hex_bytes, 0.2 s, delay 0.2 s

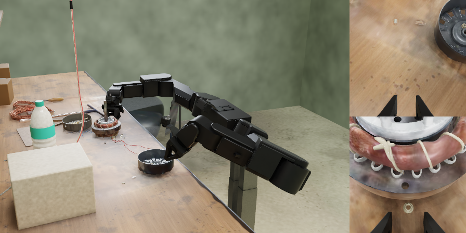R -316 728 1893, -6 66 -75, -100 1 8, 29. L -20 608 1271, -55 77 32, 51 1 86, 18. Base. Camera 750, 0 34 94, 100 0 0

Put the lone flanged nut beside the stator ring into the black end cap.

7E980A80E81B8B17D7B2A800800800800800800D15800800800
